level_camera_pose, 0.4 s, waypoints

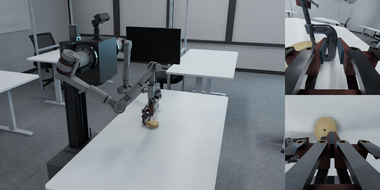R 65 739 1712, 1 100 -1, -34 0 -94, 0. L 16 804 1766, -37 12 -92, -92 -18 34, 21. Camera 865, 0 34 94, 100 0 0
R516685678501600499466500406000 L504701692463512408408482534021

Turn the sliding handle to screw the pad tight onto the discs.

R511684679501600499466499406000 L504702692463515408408480534000
